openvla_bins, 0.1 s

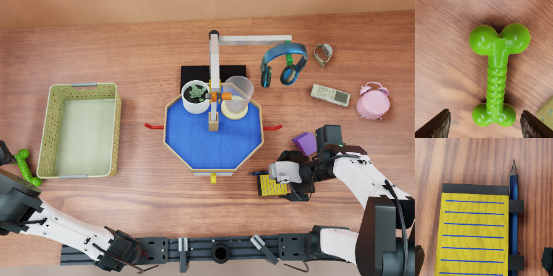R 212 121 864, -54 29 79, -8 -95 30, 93. L -569 77 833, 2 32 95, 84 -52 16, 54. Camera 895, -1 -32 -95

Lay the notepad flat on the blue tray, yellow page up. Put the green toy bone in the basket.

128 128 128 128 128 128 255 128 128 128 128 128 128 150
